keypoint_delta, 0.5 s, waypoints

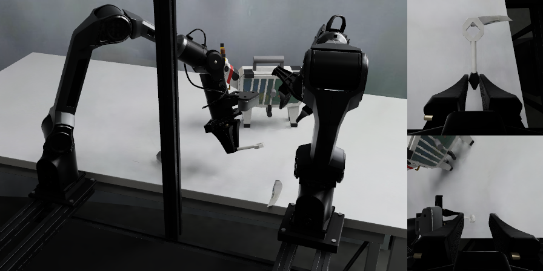R 207 561 1128, -21 88 42, 73 43 -53, 44. L 68 678 1163, 28 91 -31, -49 -15 -86, 19. Camera 740, 0 49 87, 100 0 0

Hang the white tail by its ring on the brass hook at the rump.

R497497528485480512438492494 L479471546587464513558462484
